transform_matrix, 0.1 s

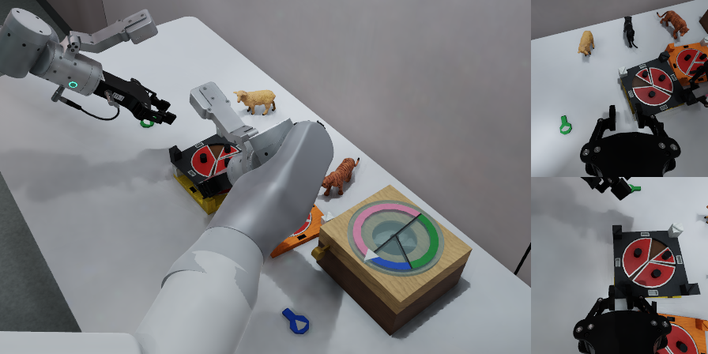R 495 48 72, -7 70 -71, 100 9 0, 16. L 490 189 136, 72 -15 -67, -22 -98 -1, 29. Camera 203 -529 717, 41 58 -70, 82 -57 0
right matrix: -0.063 0.996 -0.067 0.495 0.709 0.092 0.699 0.048 0.703 -0.003 -0.712 0.072; gripper: 0.016
left matrix: 0.656 -0.216 0.724 0.490 -0.151 -0.976 -0.154 0.189 0.740 -0.008 -0.673 0.136; gripper: 0.029

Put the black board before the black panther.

right matrix: -0.054 0.997 -0.054 0.493 0.702 0.076 0.708 0.026 0.710 0.000 -0.704 0.095; gripper: 0.000
left matrix: 0.656 -0.215 0.724 0.490 -0.152 -0.976 -0.153 0.189 0.740 -0.009 -0.673 0.137; gripper: 0.030
